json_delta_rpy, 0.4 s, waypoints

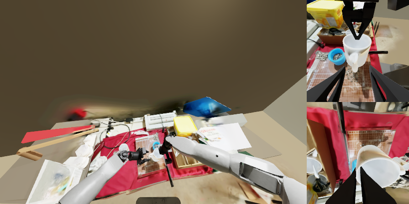R 430 -18 204, -2 17 -99, -19 97 17, 9. L 404 97 207, 16 -83 -53, -98 -20 1, 55. Base. Camera 154 59 1031, 74 0 -67, 0 -100 0

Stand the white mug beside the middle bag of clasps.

{"right": {"position": {"x": 0.0, "y": 0.1, "z": 0.0}, "grip": 0.00}, "left": {"position": {"x": 4.6, "y": -16.9, "z": -9.8}, "rotation": {"roll": -0.1, "pitch": -0.1, "yaw": 0.1}, "grip": 0.63}}
